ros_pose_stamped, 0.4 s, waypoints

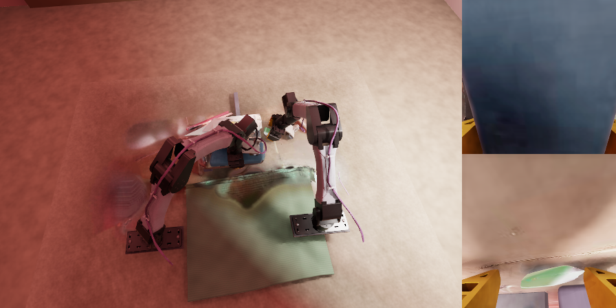R 478 -212 -80, 14 46 -87, -96 29 0, 66. L 312 -27 29, 18 -9 -98, -98 1 -19, 80. Camera -161 27 948, 46 -3 -89, -9 -100 -2
right_pose: {position: {x: 0.4782, y: -0.2115, z: -0.0801}, orientation: {x: -0.579, y: 0.776, z: 0.148, w: 0.203}}
right_gripper: {position: 0.0659}
left_pose: {position: {x: 0.3122, y: -0.0271, z: 0.0286}, orientation: {x: -0.696, y: 0.711, z: -0.097, w: 0.034}}
left_gripper: {position: 0.0804}

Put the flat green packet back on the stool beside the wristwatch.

right_pose: {position: {x: 0.4734, y: -0.2093, z: -0.0813}, orientation: {x: -0.580, y: 0.774, z: 0.152, w: 0.203}}
right_gripper: {position: 0.0177}
left_pose: {position: {x: 0.3110, y: -0.0259, z: 0.0304}, orientation: {x: -0.700, y: 0.707, z: -0.093, w: 0.038}}
left_gripper: {position: 0.0599}
